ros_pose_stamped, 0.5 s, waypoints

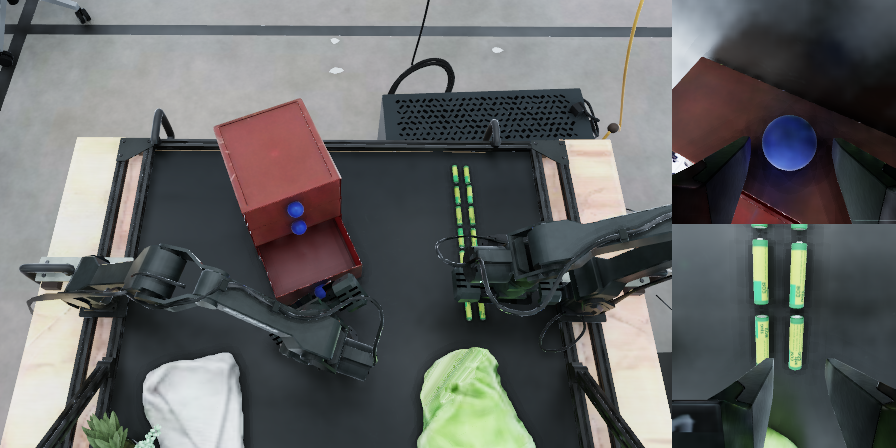R -9 -287 65, 0 11 -99, 1 -99 -11, 28. L 8 37 45, 73 -4 -68, -35 83 -43, 46. Camera -309 -5 1037, 42 1 -91, 1 -100 -1
right_pose: {position: {x: -0.0089, y: -0.2872, z: 0.0649}, orientation: {x: -0.999, y: -0.004, z: 0.002, w: 0.053}}
right_gripper: {position: 0.0283}
left_pose: {position: {x: 0.0078, y: 0.0373, z: 0.0449}, orientation: {x: -0.259, y: 0.880, z: -0.135, w: 0.374}}
left_gripper: {position: 0.0457}

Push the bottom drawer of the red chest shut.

right_pose: {position: {x: -0.0086, y: -0.2935, z: 0.0956}, orientation: {x: -0.994, y: -0.005, z: 0.002, w: 0.110}}
right_gripper: {position: 0.0370}
left_pose: {position: {x: 0.0379, y: 0.0499, z: 0.0454}, orientation: {x: -0.257, y: 0.879, z: -0.133, w: 0.379}}
left_gripper: {position: 0.0460}
